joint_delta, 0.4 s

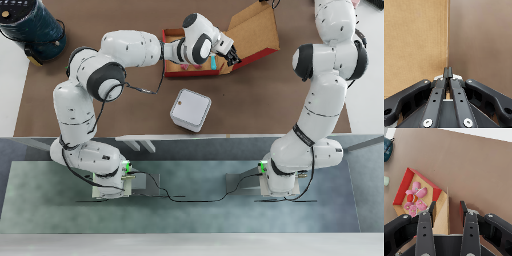R joints -2 38 -12 -70 56 96 -50, 738 -327 191, 5 75 -66, 47 -60 -65, 39. L joints -15 33 -42 -102 -23 155 63, 460 -208 115, -4 -66 -75, -100 -1 6, 3. Camera -156 16 1131, 27 0 -96, -1 -100 0

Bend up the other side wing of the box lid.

R504475499462500506475501 L500500500500500499500497
